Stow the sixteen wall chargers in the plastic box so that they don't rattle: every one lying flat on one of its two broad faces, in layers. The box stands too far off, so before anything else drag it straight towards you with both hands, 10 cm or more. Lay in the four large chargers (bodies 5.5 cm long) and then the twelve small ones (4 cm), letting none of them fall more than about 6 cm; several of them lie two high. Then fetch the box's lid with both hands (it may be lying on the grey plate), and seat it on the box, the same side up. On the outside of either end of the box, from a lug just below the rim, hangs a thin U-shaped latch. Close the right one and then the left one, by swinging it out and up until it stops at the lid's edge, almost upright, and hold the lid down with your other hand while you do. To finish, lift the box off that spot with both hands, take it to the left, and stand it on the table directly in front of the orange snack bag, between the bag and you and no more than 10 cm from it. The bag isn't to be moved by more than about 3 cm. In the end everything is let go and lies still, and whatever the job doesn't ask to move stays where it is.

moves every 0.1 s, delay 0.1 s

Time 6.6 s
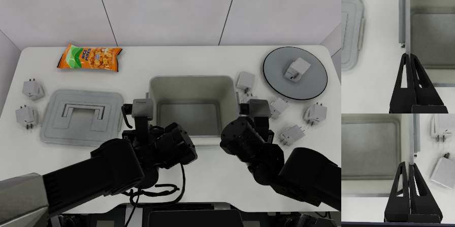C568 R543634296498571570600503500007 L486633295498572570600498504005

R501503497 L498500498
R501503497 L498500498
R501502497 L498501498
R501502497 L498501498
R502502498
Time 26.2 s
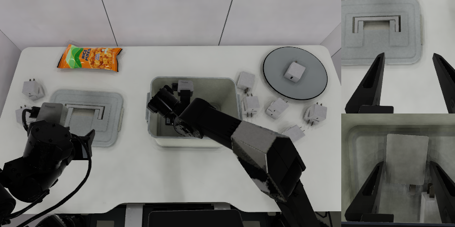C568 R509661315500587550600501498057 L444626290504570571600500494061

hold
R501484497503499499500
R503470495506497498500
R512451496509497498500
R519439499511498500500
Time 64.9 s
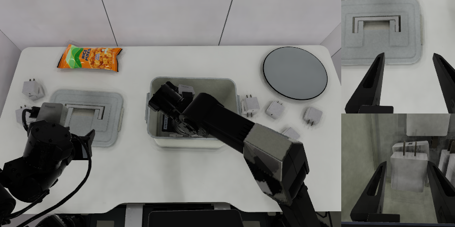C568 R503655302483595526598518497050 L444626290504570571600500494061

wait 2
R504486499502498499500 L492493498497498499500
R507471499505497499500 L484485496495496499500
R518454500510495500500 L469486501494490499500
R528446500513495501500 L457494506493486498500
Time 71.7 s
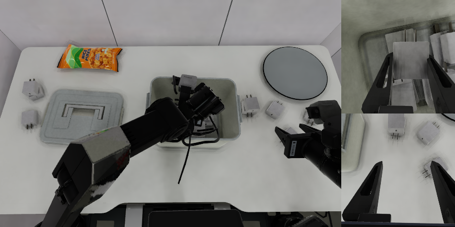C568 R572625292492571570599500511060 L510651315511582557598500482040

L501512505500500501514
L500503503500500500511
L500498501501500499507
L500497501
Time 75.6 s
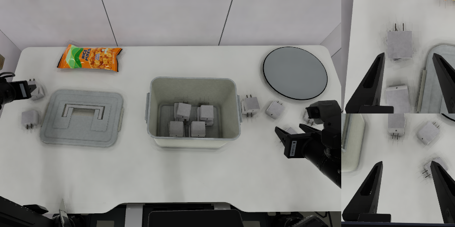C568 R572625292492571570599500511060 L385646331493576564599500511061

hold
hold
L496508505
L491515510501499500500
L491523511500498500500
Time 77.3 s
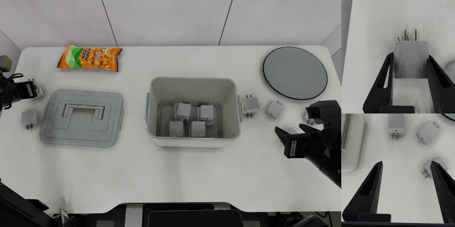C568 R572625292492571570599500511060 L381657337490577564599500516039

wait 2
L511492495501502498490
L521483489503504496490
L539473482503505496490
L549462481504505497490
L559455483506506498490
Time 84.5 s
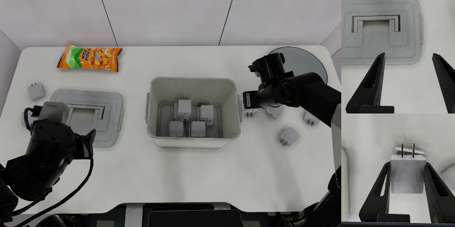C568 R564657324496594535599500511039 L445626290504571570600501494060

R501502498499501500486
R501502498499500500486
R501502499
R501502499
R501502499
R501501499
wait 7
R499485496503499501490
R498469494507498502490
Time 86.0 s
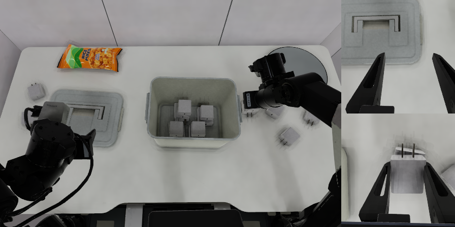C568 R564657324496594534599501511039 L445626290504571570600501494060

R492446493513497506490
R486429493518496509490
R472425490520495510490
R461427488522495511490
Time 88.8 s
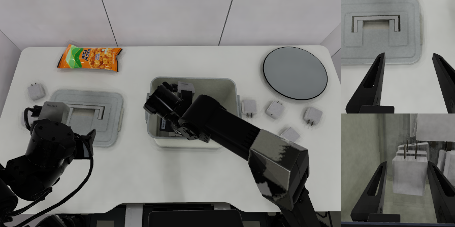C568 R502649303485593535598517497050 L445626290504571570600501494060

hold
R504485498505498501500
R508470497509497501500
R524455495513500502500
R535450495515503502500
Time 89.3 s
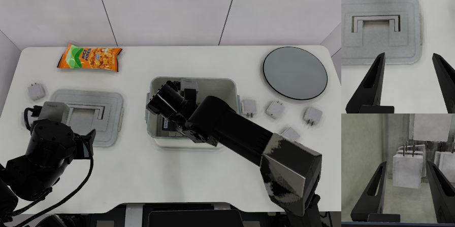C568 R505641303482589542598519500050 L445626290504571570600501494061

R551456494513507502500
R559463496511510504500
R569476496507515504500
R572484494505518505500
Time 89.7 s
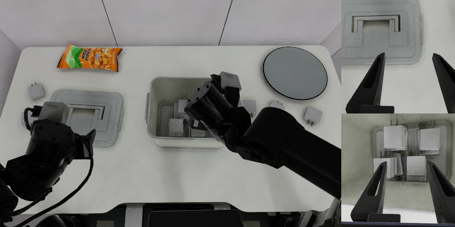C568 R524625302483579559596525493050 L445626290504571570600501494061

R574496491501521506506
R574505490498523506506
R572515489494526505509
R569521488490527505507
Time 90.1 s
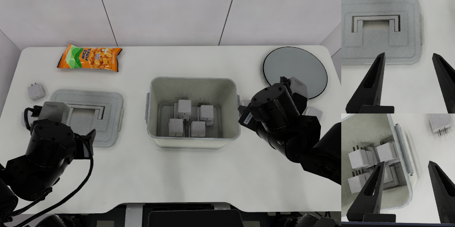C568 R551623300495578563587535465056 L445626290504571570600501494061

R565528489487526503500
R563532491485527502500
R558537493482526501500
R553540495480525500500
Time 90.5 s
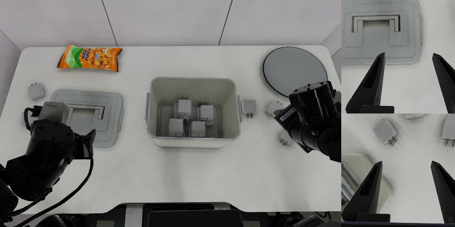C568 R576633297510587548566530431061 L445626290504571570600501494061

R542542497480522499500
R533542498481519498500
R521537498483513498500
R513533498485508498500
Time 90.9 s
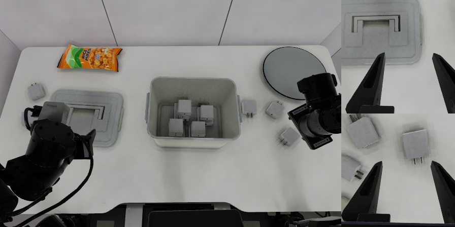C568 R590647298521595522544511411061 L445626290504571570600501494061

R507520498492504499500
R503508498497501500500
R501502497
R501501497
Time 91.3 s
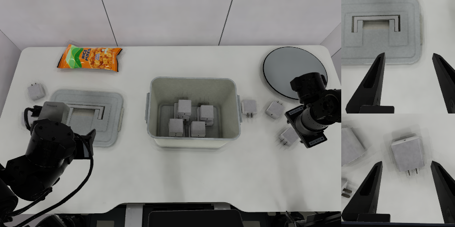C568 R593654298523597511539501408061 L445626290504571570600501494061

R501501497
R501501497
R501501498
hold
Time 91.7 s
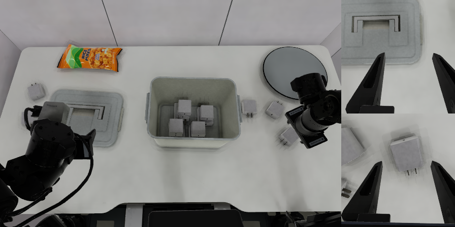C568 R593654297523597511539501408061 L445626290504571570600501494061

hold
hold
R502507501500493499500
R504514502501485498500
R505519501500484499500
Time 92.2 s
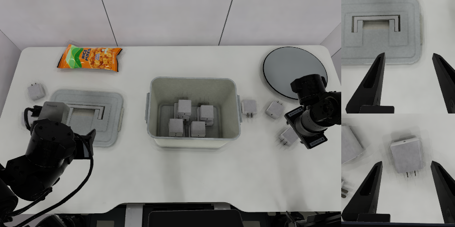C568 R593655298523596513546501411061 L445626290504571570600501494061

R505520500499485500500
R504518500499490501500
R502516500499495501500
R501509500499498501463
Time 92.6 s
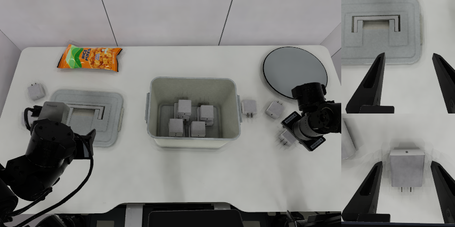C568 R595662298521596517562501421061 L445626290504571570600501494061

R500505499499499500463
R500501500500499500477
R500501500500499500485
R500501500499500500485
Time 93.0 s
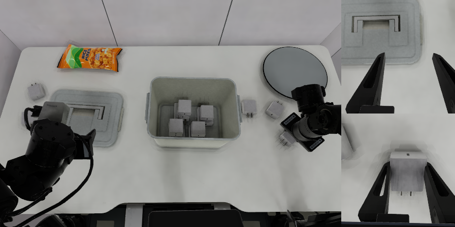C568 R595664298520597517563501422040 L445626290504571570600501494061

R500501500499500500485
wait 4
R496486499502497502490
R493472499504493504490
R483451499509489506490
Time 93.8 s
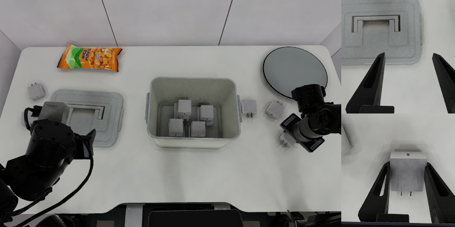C568 R594662297518597515566500424040 L445626290504571570600501494061

R474438502513486508490
R463435503513483507490
R456437505512483505490
R447444509511481504490
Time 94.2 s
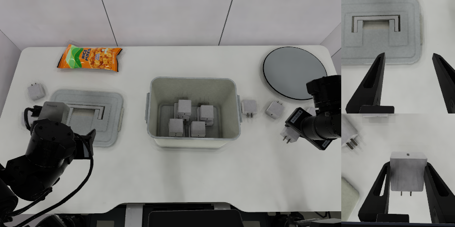C568 R584642296504596528578514439040 L445626290504571570600501494061

R443449512510481504490
R437459514508480502490
R433467516508480501490
R429484516506480498490
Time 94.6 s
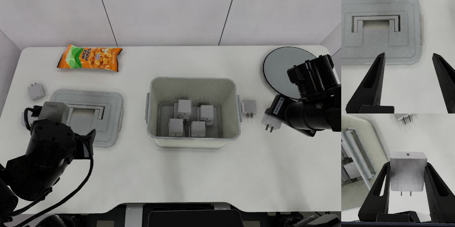C568 R561625300492593537590522463040 L445626290504571570600501494061

R428498514504481497490
R432518507500483495490
R438531502498485493490
R451538497497489493490
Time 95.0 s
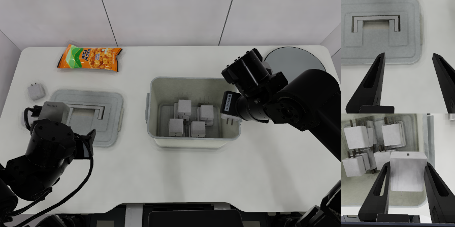C568 R536628304490592537598516487040 L445626290504571570600501494061

R461540495496492494490
R474536494495495494490
R482533494495496494490
R490526497495498494490
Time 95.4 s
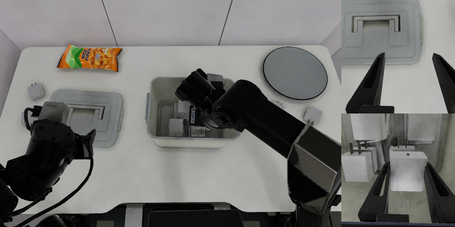C568 R522643303495595530600506496040 L445626290504571570600501494061

R495520498496499495490
R497507500498500498514
R498501500500500500511
R498501500500500500507
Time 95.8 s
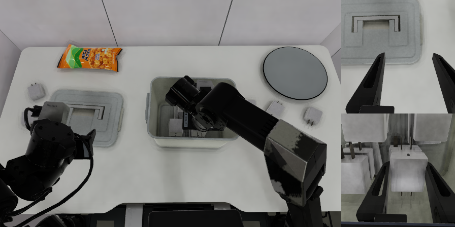C568 R520650302501597525600499498046 L445626290504571570600501494061

R498497499
R499495499
R498495499
R499496500
R499497500
R500498500
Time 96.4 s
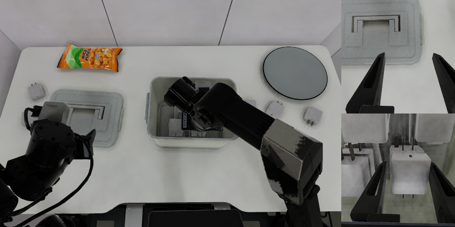C568 R520651302501597525600499498050 L445626290504571570600501494061

hold
hold
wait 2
R502484498505500502500
R505467496510500503500
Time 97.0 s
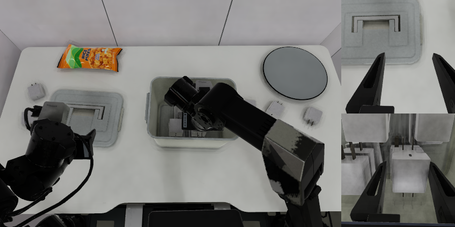C568 R520649302501597526600500498050 L445626290504571570600501494061

R518448493515500506500
R531441492518500507500
R550448493518502506500
R562458494517503506500
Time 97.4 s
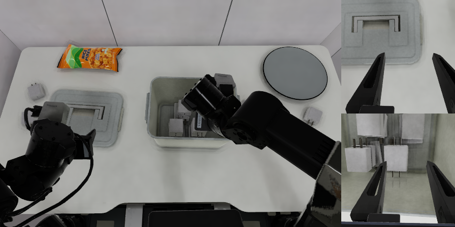C568 R528631300493589546600509498050 L445626290504571570600501494061

R572476497513505504500
R576488499510506504500
R578502502507508503507
R579510504504509502507
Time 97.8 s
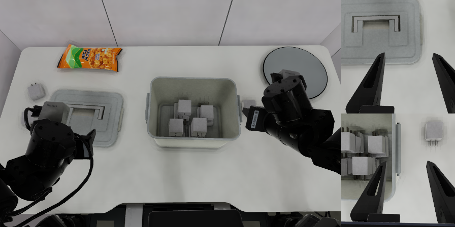C568 R554621301489578561599517496051 L445626290504571570600501494061

R578518505501509500509
R578523507499510499506
R575529509496510499500
R574533510493511498500
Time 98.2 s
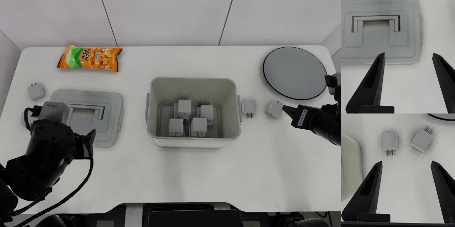C568 R583627305494577564598517489061 L445626290504571570600501494061

R569538510490510497500
R564541510488509497500
R551542509487508496500
R540541509487506496500
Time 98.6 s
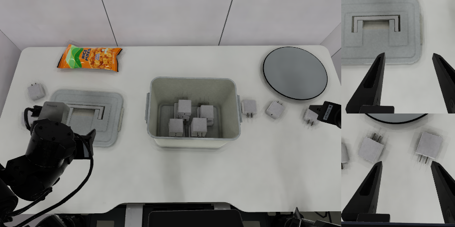C568 R608640309505584554596510476061 L445626290504571570600501494061

R524535509488503496500
R516530508489503496500
R507517505494501498500
R502506503
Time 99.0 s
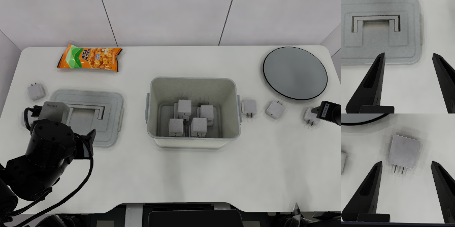C568 R617654312512591540595501469061 L445626290504571570600501494061

hold
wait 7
R500511505501510500500
R500521510502520499500
R497529506499516500500
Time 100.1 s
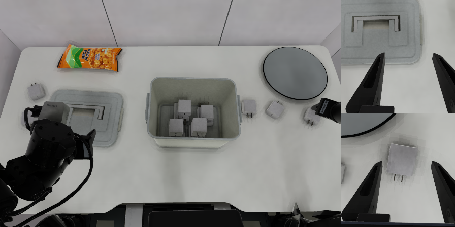C568 R618655315518589541591501459061 L445626290504571570600501494061

R497530501496508502500
R499518498497504501462
R499509497498502501462
R498504497499501501477
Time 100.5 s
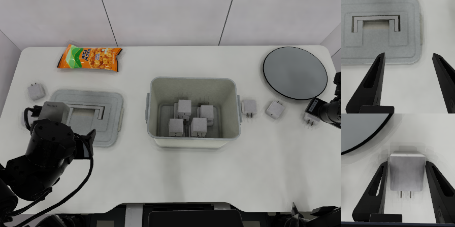C568 R618663317522590537586500449044 L445626290504571570600501494061

R499503497499500500484
R499502497499500500484
R499503497499500501484
R499503497
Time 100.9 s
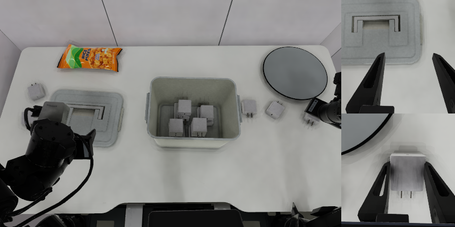C568 R618663317522590537586500449041 L445626290504571570600501494061

R499502498
R499501498
R500501498
R500501498
hold
R494488497502500499490
R489475495505499498490
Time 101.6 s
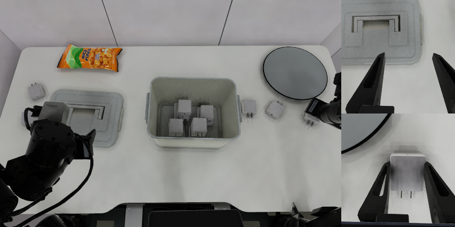C568 R617663316522590537586500449041 L445626290504571570600501494061

R474459496510495498490
R462451499512493497490
R450452499511491497490
R443455501510490497490
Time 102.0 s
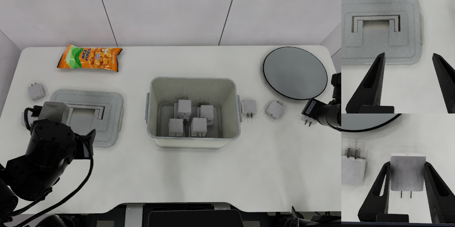C568 R606650312521587545589502454041 L445626290504571570600501494061

R439456504509490497490
R436457505508489498490
R434461506507489498490
R433463506507489498490
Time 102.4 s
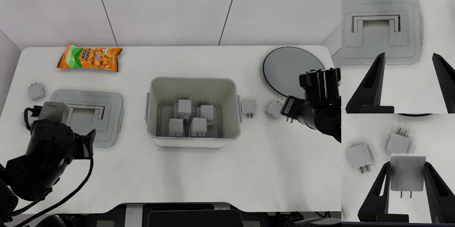C568 R584636311519582554594502465040 L445626290504571570600501494061

R430468507505488498490
R429470507504488499490
R427477507502487499490
R427483507500486499490
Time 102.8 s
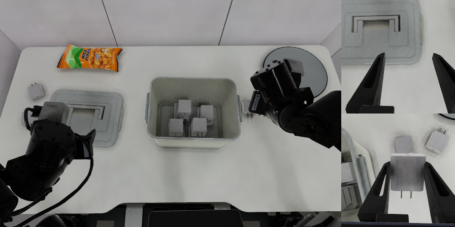C568 R558626311514580558598499479041 L445626290504571570600501494061

R431505508496487500490
R437522508494488502490
R456538508492491502490
R472545508491494502490
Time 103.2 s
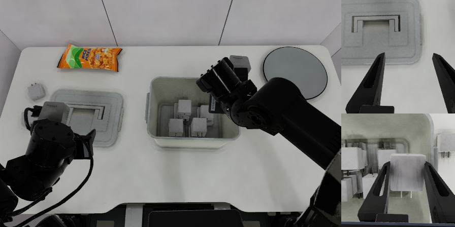C568 R534630312504584553600497496041 L445626290504571570600501494061

R487540508493499502490
R495536508494501502490
R498527507496502502490
R500520507498502501490
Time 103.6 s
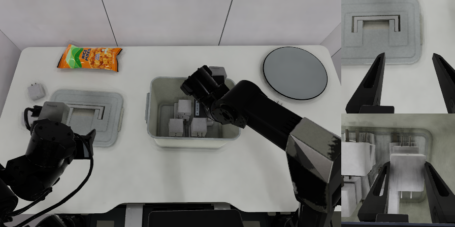C568 R528646314501590544600499499041 L445626290504571570600501494061

R499509506500501501514
R500504504500501501510
R500503502499501500506
R499499502
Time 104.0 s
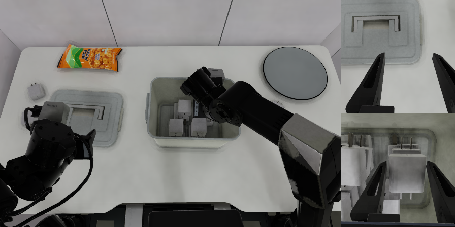C568 R528650315502591542600499498050 L445626290504571570600501494061

R498498503
R497496504502500502500
R498497503
R499498502
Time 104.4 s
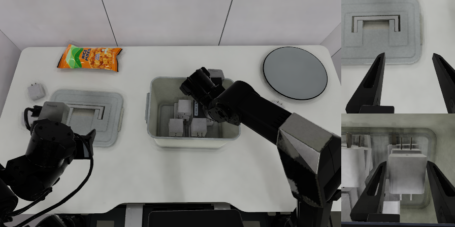C568 R528650315502591541600499498050 L445626290504571570600501494061

hold
hold
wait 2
R501484497503500501500
R501468494505501501500
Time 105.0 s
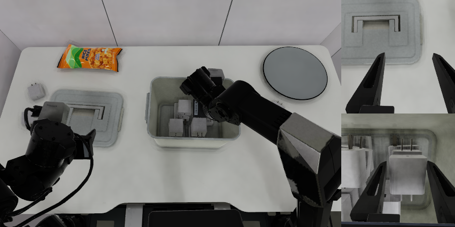C568 R528650315501591542600500498050 L445626290504571570600501494061

R508446491510504503500
R512436490512506505500
R534445492512512506500
R551459496512518507500
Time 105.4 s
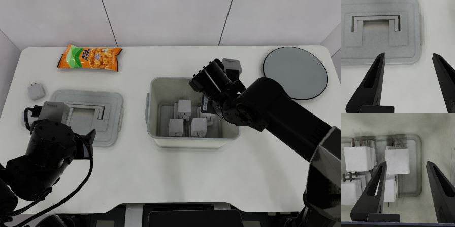C568 R532630313501585553599505490050 L445626290504571570600501494061

R567488499505521505510
R571509501500520504510
R572526503494519501508
R570532504492519500500
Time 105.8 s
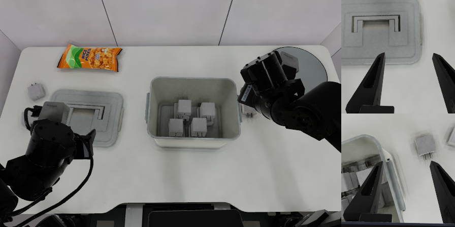C568 R557625314509581558593515465060 L445626290504571570600501494061

R563538506491516499500
R556543507489514499500
R543545506489512498500
R532546506489509497500
